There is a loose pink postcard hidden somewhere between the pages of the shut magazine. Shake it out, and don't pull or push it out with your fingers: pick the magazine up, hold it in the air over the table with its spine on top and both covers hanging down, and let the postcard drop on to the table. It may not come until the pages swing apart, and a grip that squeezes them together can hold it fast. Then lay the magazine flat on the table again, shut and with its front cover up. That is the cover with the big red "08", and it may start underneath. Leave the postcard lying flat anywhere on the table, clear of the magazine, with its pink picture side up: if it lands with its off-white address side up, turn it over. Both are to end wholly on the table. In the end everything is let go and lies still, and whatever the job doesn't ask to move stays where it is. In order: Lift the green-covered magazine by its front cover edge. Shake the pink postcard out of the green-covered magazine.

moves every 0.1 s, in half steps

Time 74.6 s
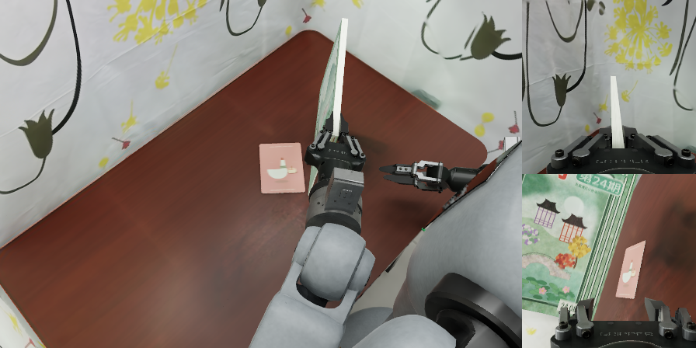C559 R558714381409529531537590524059e690628360 L528666382513520597598509485013e477672229

L460524461505478486490
L464524462502480489490
L466522463502482486490
L454518461505476483490
L464524465501482487490
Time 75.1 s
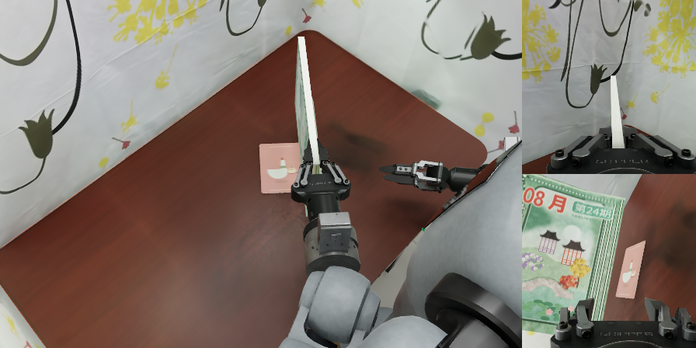C559 R558714381409529531537590524059e690628360 L518672373498516599600496503013e481666215

L464522465504482487490
L451524458505476483490
L463526463501480487490e527484462
L463524466502480489490e530486465
L454522458505476483490
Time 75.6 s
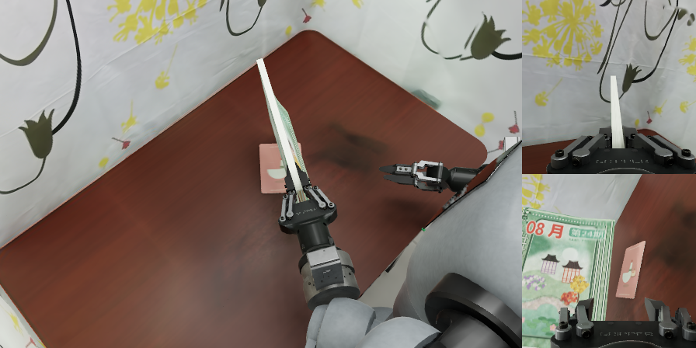C559 R558714381409529531537590524059e690628360 L507678363480513597596481522013e486660205

L462524465502482486490
L463524466502482489490
L454526458504476484490
L464526465501482487490e524488476
L464524465502482489490e527490476
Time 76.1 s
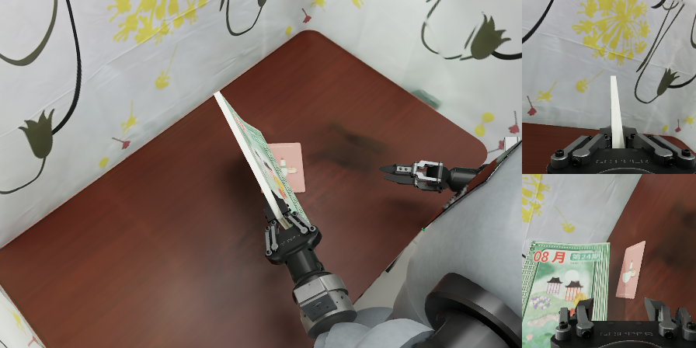C559 R558714381409529531537590524059e690628360 L497684353465514593587468538013e490656198

L454522458506476484490
L463524463502480486490
L463524466504482487490
L454526461508482483490
L465526468505486486490
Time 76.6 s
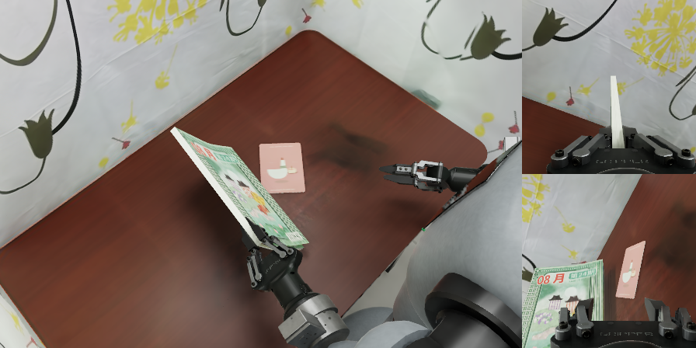C559 R558714381409529531537590524059e690628360 L487690343451517586573454550013e493652194

L465528470508490485490e512480481
L459534465513492480490e512472478
L463532469508494485490
L463532472511498485490
L459536471517500478490e495472487
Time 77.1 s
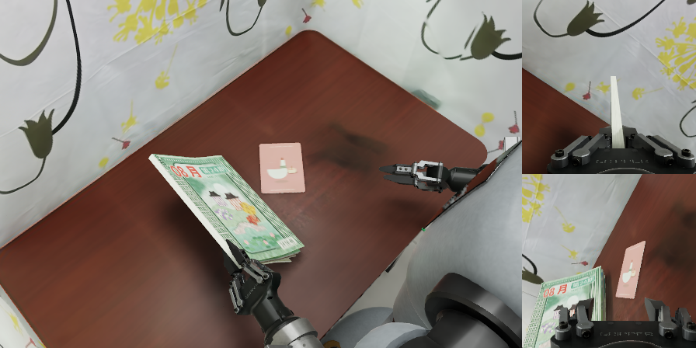C559 R558714381409529531537590524059e690628360 L478698336450516585560435547013e493646191

L463534472512500487490e519484482
L463536472514498485490
L458542469519500477490
L463536475512500487490e535502486
L471542479514500485490e570526483
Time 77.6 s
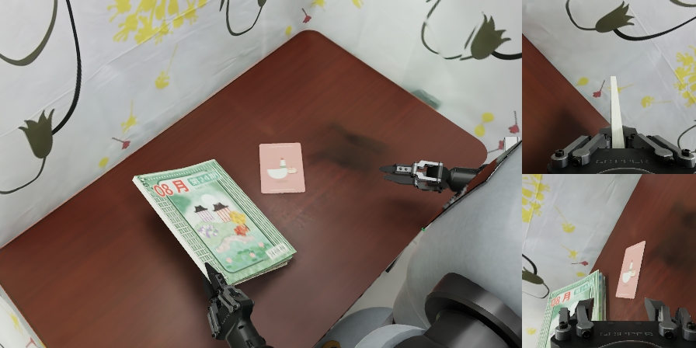C559 R558714381409529531537590524059e690628360 L470707329453512587547420536013e497644189

L473556476521498474490
L472540480511498485490
L478542485511500485490e552532502
L478550485520500475490e563546509
L469566474517496472490
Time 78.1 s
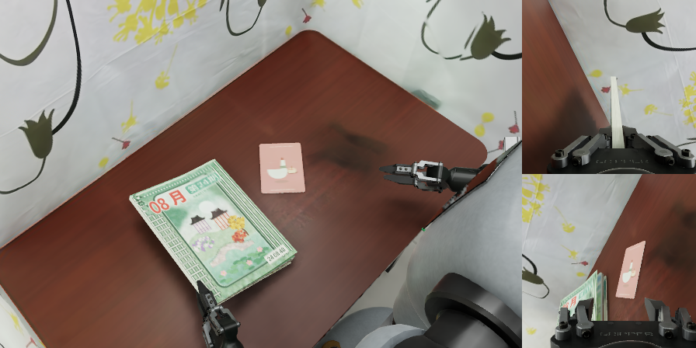C559 R558714381409529531537590524059e690628360 L466718326455508589530408524013e510653188

L472556480513498477490
L482536487509498484490
L490530491499498480514
L494528495492498473500
L497512500494500483500
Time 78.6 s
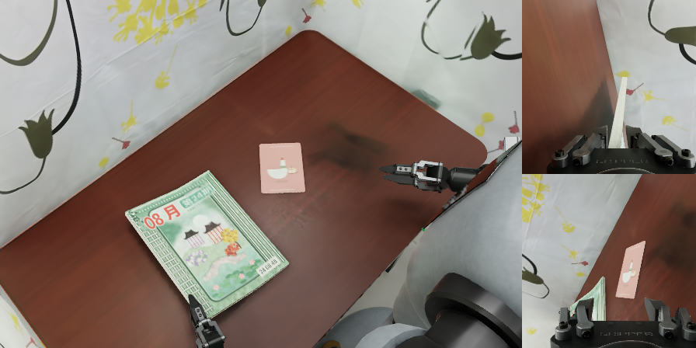C559 R558714381409529531537590524059e690628360 L462729322455515588509403521024e511655190

L501506501495498485500
L500514497493498480500e501490493
L500512500494500483500
L497504500497498492500
L500504500497500492510
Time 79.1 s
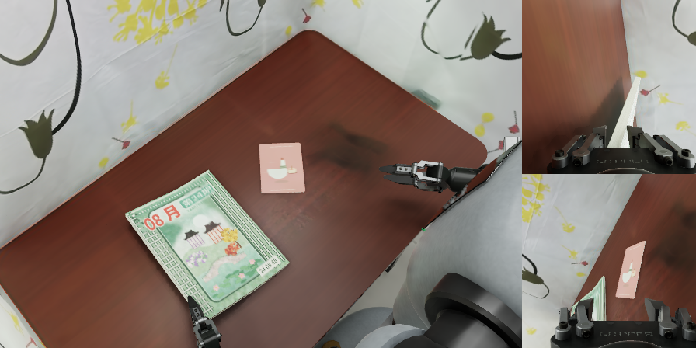C559 R558714381409529531537590524059e690628360 L462732322456526586496404527027e510653188

L501510499495500487510
L499508499494498486507
L500508500495498485500
L501504501498500490500
hold
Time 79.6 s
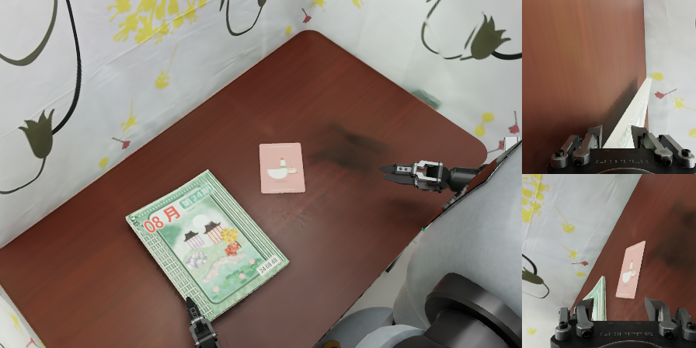C559 R558714381409529531537590524059e690628360 L461735321458534584485406530035e508651188

hold
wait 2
L513500474
L526500448
L521504459
L518490462
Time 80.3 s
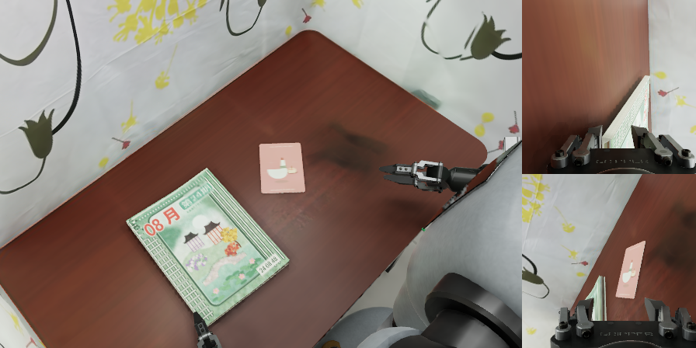C559 R558714381409529531537590524059e690628360 L465734313458534584485406530035e510644184

L519476455
L520488464
L517456467e512444478
L521418457e511406470
L519442474
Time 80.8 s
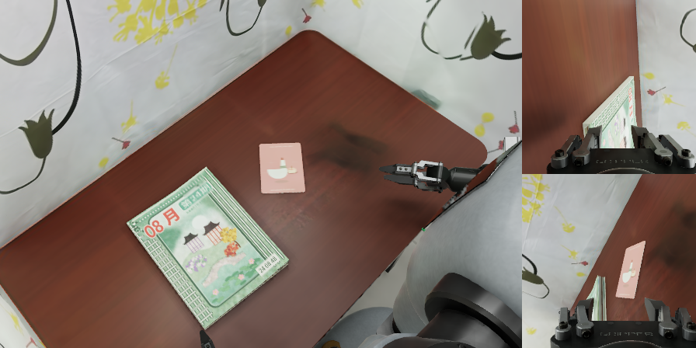C559 R558714381409529531537590524059e690628360 L470725303458534584485406531035e512630179

L507478498
hold
hold
hold
hold
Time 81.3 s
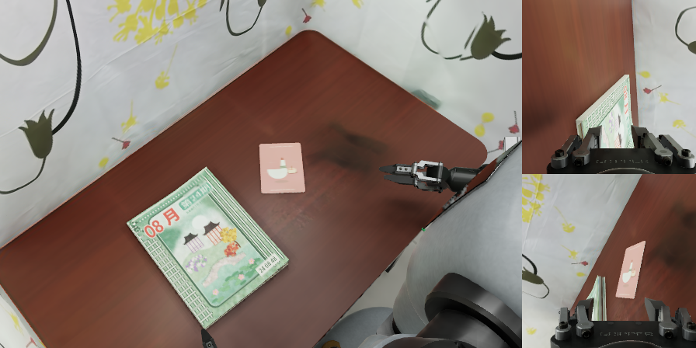C559 R558714381409529531537590524059e690628360 L471722303458534584485406530035e512628178

hold
hold
hold
hold
hold
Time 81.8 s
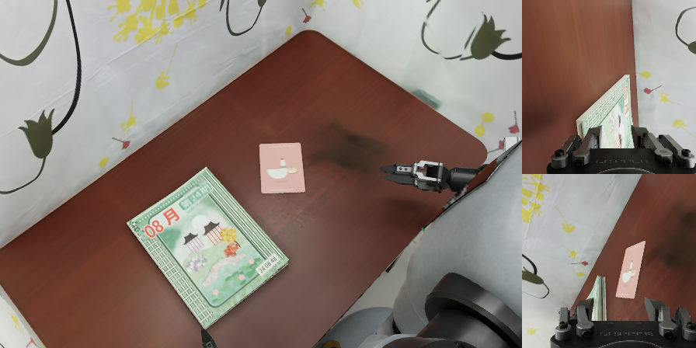C559 R558714381409529531537590524059e690628360 L470722303458534584485406530035e512628178

hold
hold
hold
hold
hold
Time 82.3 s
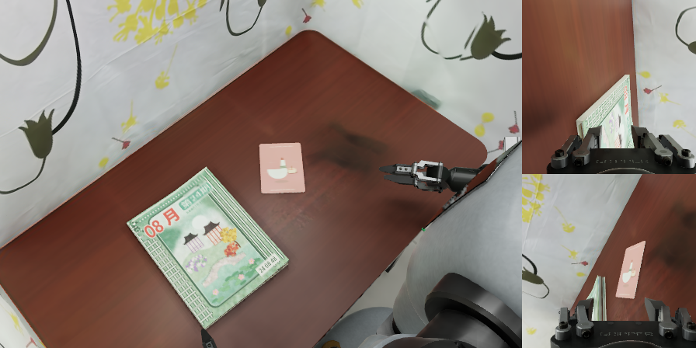C559 R558714381409529531537590524059e690628360 L470722303458534584485406530035e512628178

done
